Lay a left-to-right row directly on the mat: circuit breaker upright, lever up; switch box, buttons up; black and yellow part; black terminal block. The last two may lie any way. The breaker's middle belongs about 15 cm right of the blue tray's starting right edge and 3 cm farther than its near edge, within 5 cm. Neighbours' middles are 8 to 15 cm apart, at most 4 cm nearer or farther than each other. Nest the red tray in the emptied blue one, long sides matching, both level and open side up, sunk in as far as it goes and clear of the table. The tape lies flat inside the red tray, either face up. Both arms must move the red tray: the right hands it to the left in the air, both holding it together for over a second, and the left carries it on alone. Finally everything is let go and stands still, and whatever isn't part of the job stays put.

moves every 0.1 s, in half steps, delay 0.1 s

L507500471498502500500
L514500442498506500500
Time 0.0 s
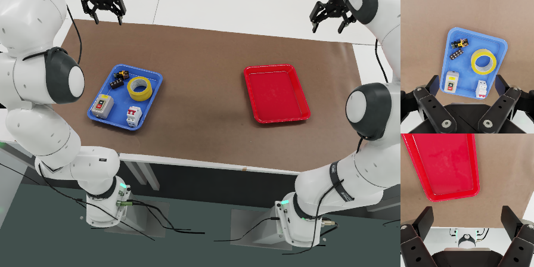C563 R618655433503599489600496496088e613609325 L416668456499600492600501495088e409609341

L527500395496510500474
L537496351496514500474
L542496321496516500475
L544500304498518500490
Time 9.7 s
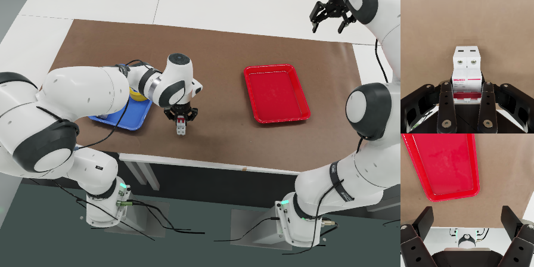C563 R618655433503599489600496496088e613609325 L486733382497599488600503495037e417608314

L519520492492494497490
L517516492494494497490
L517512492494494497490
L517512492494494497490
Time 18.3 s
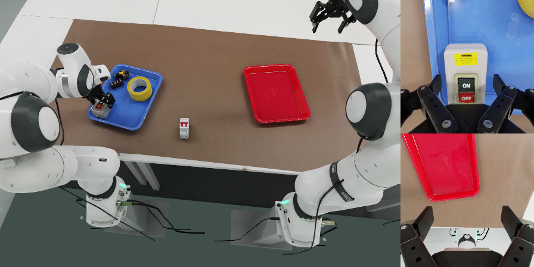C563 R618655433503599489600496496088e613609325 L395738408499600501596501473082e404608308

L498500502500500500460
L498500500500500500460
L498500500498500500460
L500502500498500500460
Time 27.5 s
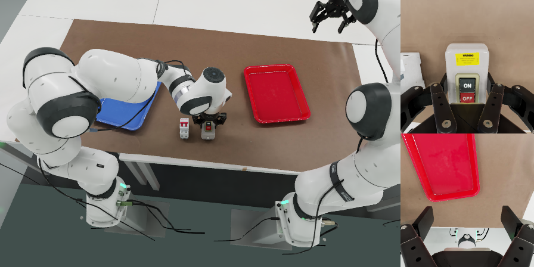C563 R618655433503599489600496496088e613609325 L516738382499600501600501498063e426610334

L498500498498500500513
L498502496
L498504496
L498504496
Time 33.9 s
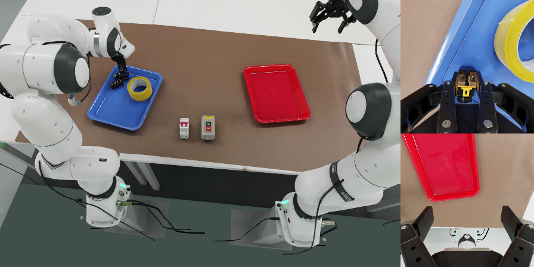C563 R618655433503599489600496496088e613609325 L414738454499600502522502402032e409613351

L501510510498500498469
L501510508
L501510506
L500510502
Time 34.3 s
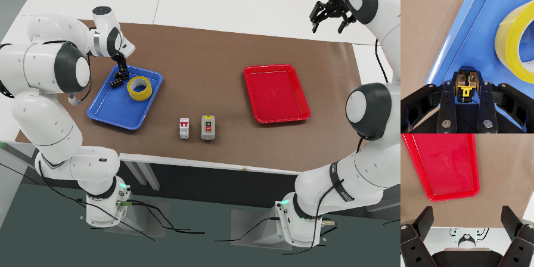C563 R618655433503599489600496496088e613609325 L414738455500600502522502402032e409613352

L500510500
L500482500
L500454500
L500414500
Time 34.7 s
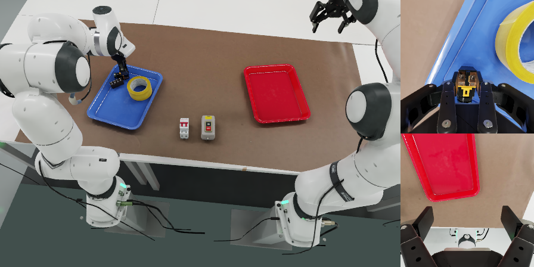C563 R618655433503599489600496496088e613609325 L414738456499600501522502402032e409613352

L500376498
L501366494
L501368486
L502402480
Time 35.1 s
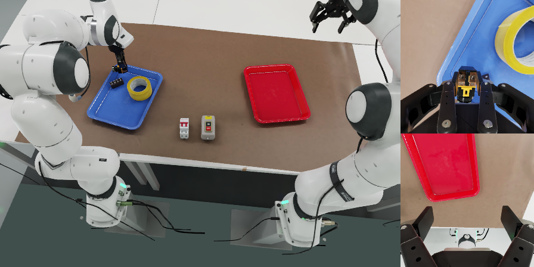C563 R618655433503599489600496496088e613609325 L414725458499600500522500402032e409612350

L502436476
L502462476
L502474478
L502476478
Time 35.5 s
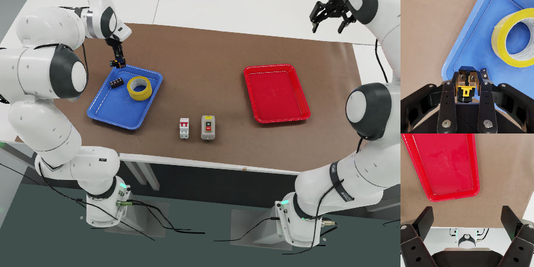C563 R618655433503599489600496496088e613609325 L414720458499600501522501402032e409611346

L502476478
L502476480
L502478482
L503486486
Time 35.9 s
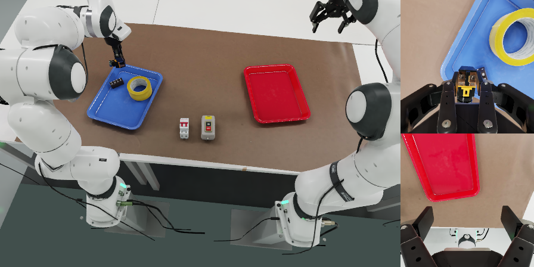C563 R618655433503599489600496496088e613609325 L414717457499600501522501402032e409610345

L503496490
L503504494
L502508498
L502506504
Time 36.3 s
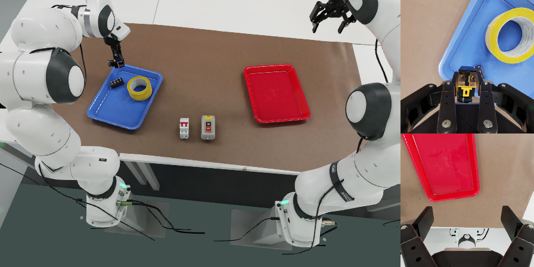C563 R618655433503599489600496496088e613609325 L414716455499600501522501403032e409610342

L503504506
L501502508
L501502508
L501502508
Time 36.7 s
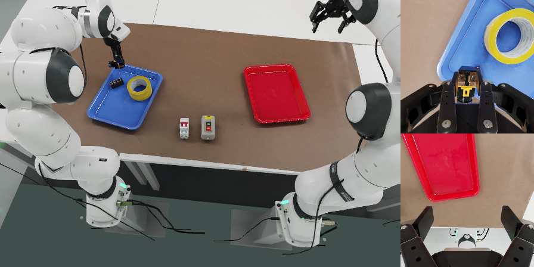C563 R618655433503599489600496496088e613609325 L414716455500600501522500403032e409610342

L501502506
L501502506
L500502504
L500502504
L500502504
L500502504
L500502504
L500502504
hold
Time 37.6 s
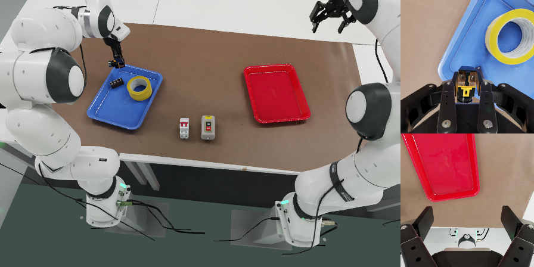C563 R618655433503599489600496496088e613609325 L414716455500600501522501402032e409610343

hold
hold
hold
hold
R512528503501500512460 L535498484500490500490
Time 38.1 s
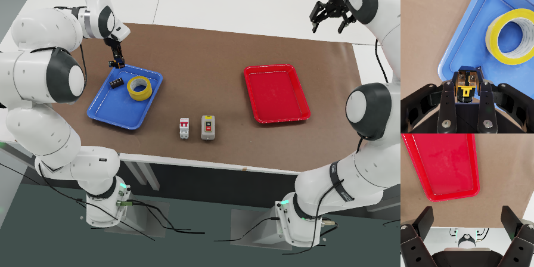C563 R618655433503599489600496496088e613609325 L414717455500600501522501402032e409610343

R523558504502498524460 L569498463500480500490
R539602506506498542460 L614500438500466502490
R553634507508496555464 L644498413500458502490
R561650502509496563480 L658496393500454502490
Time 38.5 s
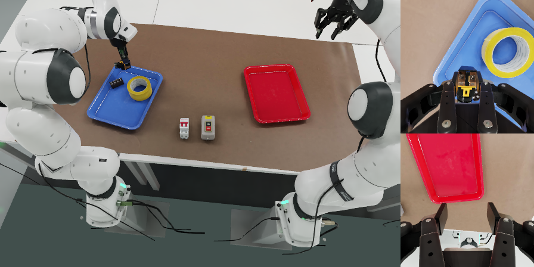C563 R621663435492599490600508497051e615609325 L424717453501600500531500405032e410610342

R560654500509496565488 L653492386502452502490
R557654502509496565500 L645490384504450504490
R551654511507496566500 L639490385504448504490
R548654517507496566500 L635492387504448504490
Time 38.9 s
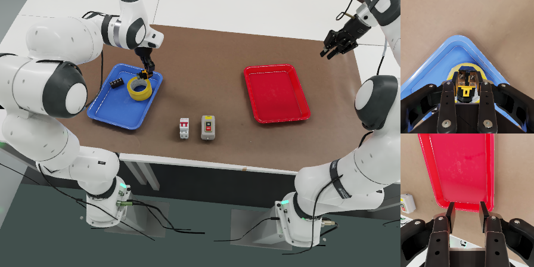C563 R633689434456589492589545500035e622612330 L453717439500600499555499417032e414608335

R548656521507496564500 L635494389504450502490
R540658520504494562500 L634496394502450502490
R532658519502492562500 L634498396502450502490
R512650521502492556500 L632498398502448504490
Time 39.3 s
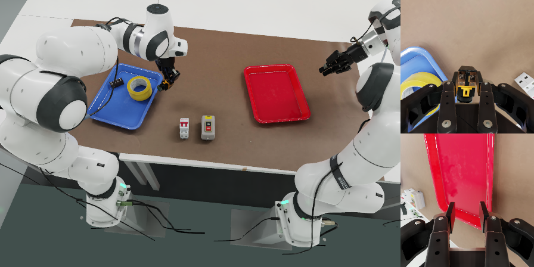C563 R640714434430571493571570503035e631621343 L477717424500600499574499432032e417608330

R494646523503492548500 L635496402504448504490
R474616523504494534500 L639496405504450504490
R460586520502496524500 L642496411502450502490
R468540517503498514500 L646500416502450504490
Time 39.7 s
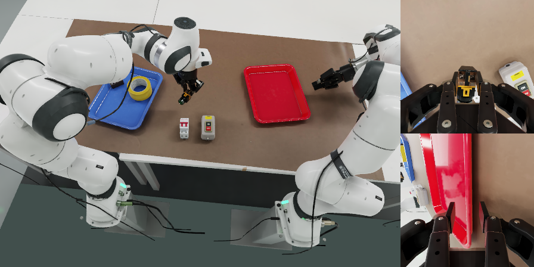C563 R639734434419557490557582504035e639632355 L497716411500600500587499451032e420608329

R480506516505500508500 L647508422500452504490
R494488517506502503500 L647518426501452506490
R499486514506502503500 L647524428501452506490
R497488512504502504500 L638540433501454506490
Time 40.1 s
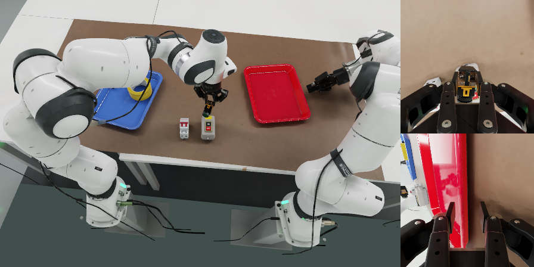C563 R636738435417555489555584505035e640636359 L523717395502600500597498477032e425610335

R497490508504502504500 L630552438501458506490
R497492506 L598568456501468508490
R498494502 L570580473503478506490
R498496500 L539580492505486506490
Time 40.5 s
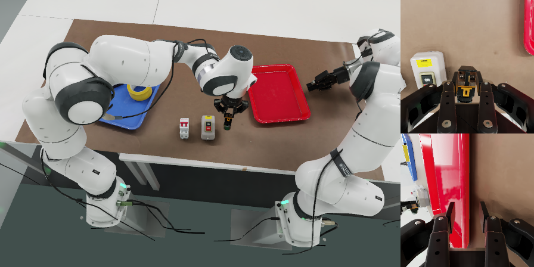C563 R636737436417554490554584506035e640636359 L538723386501600498600499493032e432615344

L519574504506492503490
L505558512506496503490
L499546510508498503490
L497534508511498505490
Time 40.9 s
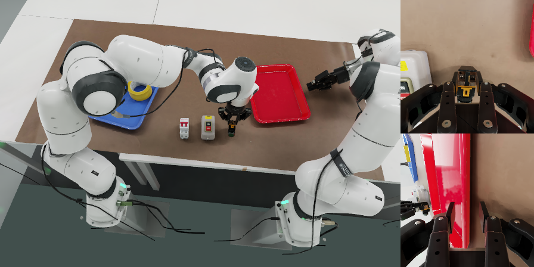C563 R636737437416554491553584506035e640636358 L542734385501600496600499497032e437619352

L496528504511498505490
L496520502511498505490
L496512502511498505490
L496506504510498503490
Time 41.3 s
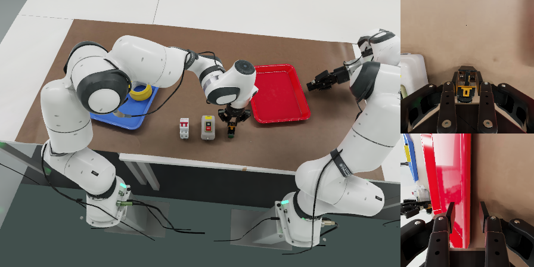C563 R636737437416554491553584506035e640636358 L542738386500600495600500497032e439621354

L496504504510500503490
L496504504510500503490
L494504505511500505490
L494504501508500503490
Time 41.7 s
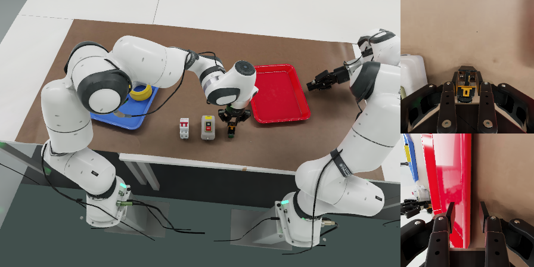C563 R636737437416554491553584506035e640636358 L542739386500600497600500497032e439621354

L496502498
L494502499
L494502501
L494504501
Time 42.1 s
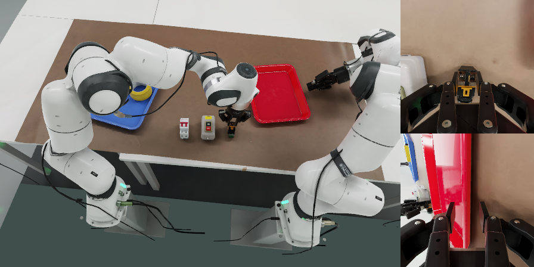C563 R636737437416554491553584506035e640636358 L542739386499600500600501497032e439621353

L494502501
L494502501
L494502501500498500521
L494502501500498500521
L494502501500500500521
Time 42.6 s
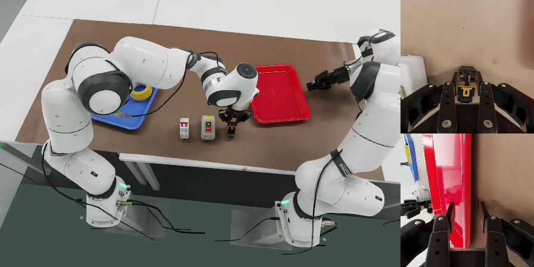C563 R636737436416554491553584506035e640635358 L542739386499600500600501498034e439621353

L494502501500500500515
hold
L502492498
L502492500
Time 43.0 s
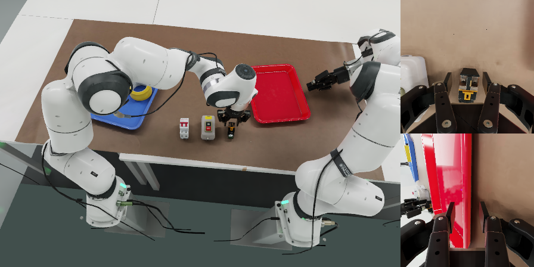C563 R636737436416554491553584506035e640635358 L541740386499600500600501498052e439621353

L502492498
L502492498
L502494498
L500496498
hold
L498468498
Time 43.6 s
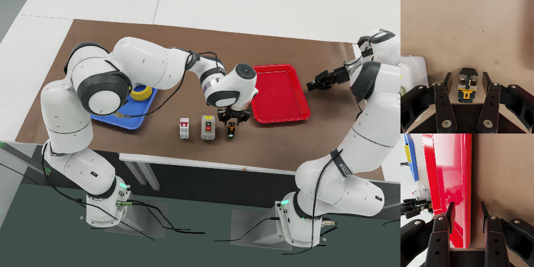C563 R636737436416554491553584506035e640635358 L542739387499600500600501498052e439620352

L496438498
L455412517498510502500
L417396531496516502500
L373410551496524500500
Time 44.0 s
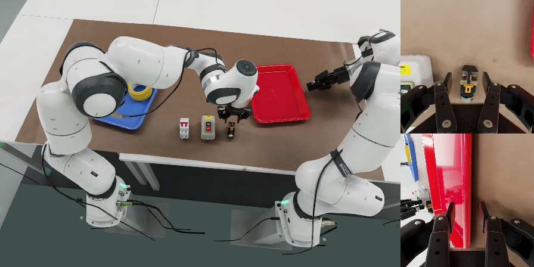C563 R636737436416554491553584506035e640635358 L539730388499600502600501494052e435617347

L339436561496528500500
L321466561496532500500
L315486557496532500500
L319496555498532500500
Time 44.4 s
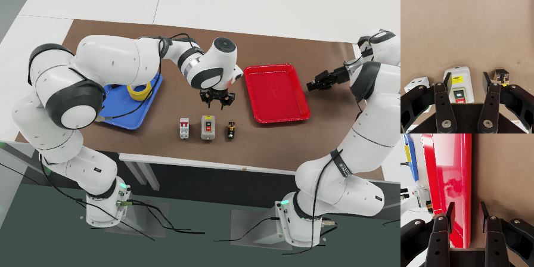C563 R636737436416554491553584506035e640635358 L516721400498600501598502478052e425611336

L325500556498532498500
L331500558500532496500
L335500557497534494500
L337500559497534494500
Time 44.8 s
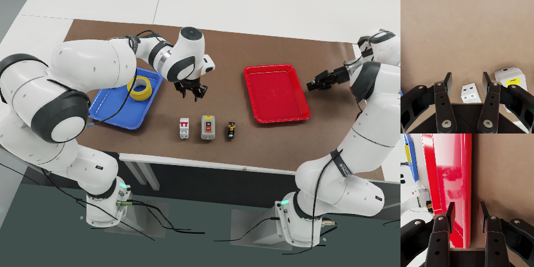C563 R636737436416554491553584506035e640635358 L489721410496600501592504462052e418608327

L339502559497534494500
L343502558499534492500
L345502558499534492500
L345502560499534492500
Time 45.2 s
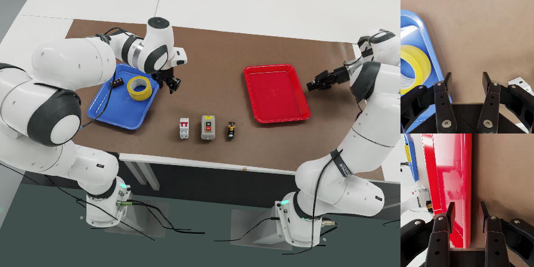C563 R636737436416554491553584506035e640635358 L462721421496600501584503446052e414607323

L345502560499534494500
R496508500 L346502564499534494500
R490516501 L346504566500534496500
R476520498 L344510568500536498500
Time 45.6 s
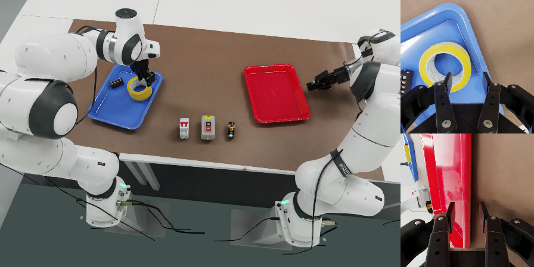C563 R636737436416554491553584506035e640635358 L438720430499600500574501432052e411607324

R464522498 L341518575500536500500
R451516497 L347534578500534502500
R443510496 L354550584500534502500
R445500498 L401566569498524502500
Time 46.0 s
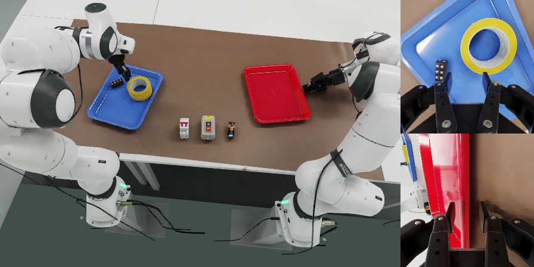C563 R631741436416554490553584505035e639635359 L417721437500600502563502422052e408607327

R449494497 L441578552496516502500
R466492498 L476562539496510502500
R480492500 L491540529496508502500
R492492501 L493518525498506502500
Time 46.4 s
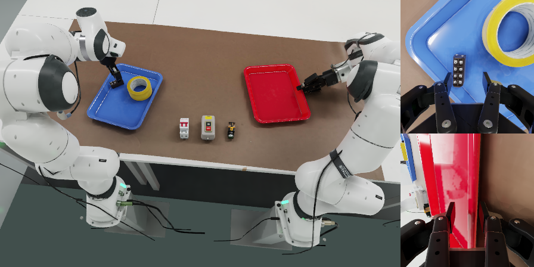C563 R624741435417554489554584506035e636633358 L407731441500600501557501418052e407608336

R496494504 L494506523
R496496504 L494504521
R497496506 L494506519
R498496504 L496508517
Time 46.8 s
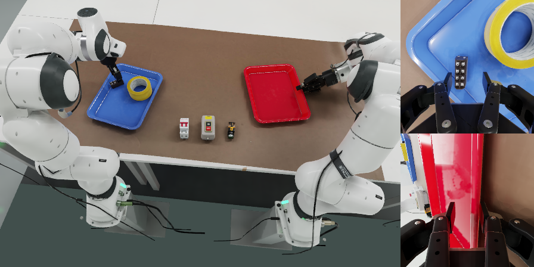C563 R624741435416554490554584506035e636633357 L407730443500600501557501418052e407608337

L495510513
L497510508
L496506504
hold
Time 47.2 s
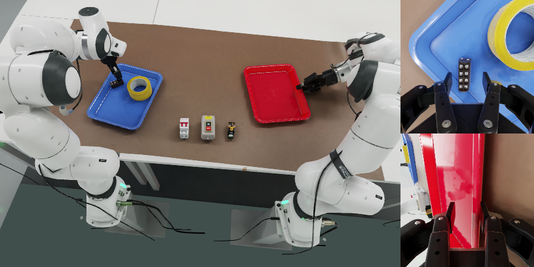C563 R624740436416554491553584506035e636632357 L407732445499600501555501417052e407609340

L498496498
L500494496
L500496496
L502496496
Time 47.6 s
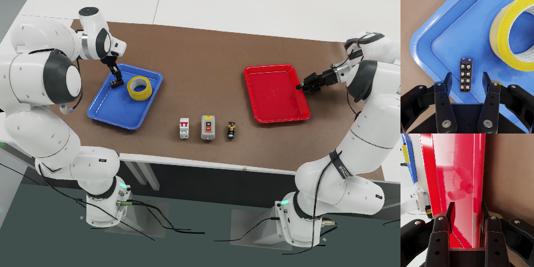C563 R624740436416554491554584506035e635632357 L406732445499600501555501417052e407609341

L502496496
L502496496
L501496494
L499496494
L499496494
L498514498500504500500
L498532500500508500500
L498546500500506500500
L498558502
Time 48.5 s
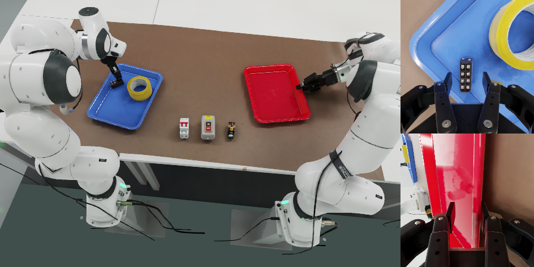C563 R624740435416554491554584506035e635632357 L406733445499600501553501415052e408609341

L500560502
L500558504
L500544504
L500532504
